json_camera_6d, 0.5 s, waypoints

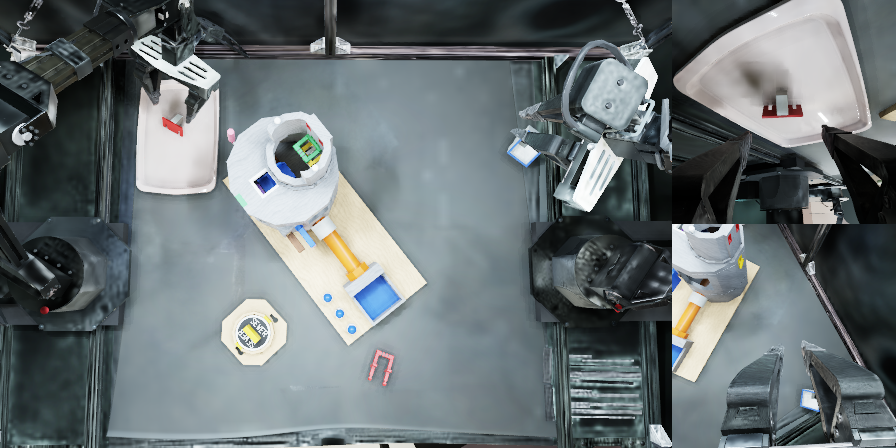R 220 -116 516, -58 -32 75, 42 -90 -6, 15. L -298 -211 807, -27 51 82, 87 48 -1, 61. Camera 846, 2 -10 -99
{"right": {"position": [0.220, -0.116, 0.516], "rotation": [-0.700, -0.280, -0.657, 0.422, -0.905, -0.063], "gripper": 0.015}, "left": {"position": [-0.298, -0.211, 0.807], "rotation": [0.403, -0.710, 0.577, 0.875, 0.484, -0.015], "gripper": 0.061}}

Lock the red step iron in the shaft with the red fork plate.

{"right": {"position": [0.221, -0.116, 0.517], "rotation": [-0.693, -0.287, -0.661, 0.425, -0.904, -0.054], "gripper": 0.016}, "left": {"position": [-0.304, -0.203, 0.822], "rotation": [0.400, -0.709, 0.580, 0.875, 0.484, -0.011], "gripper": 0.062}}
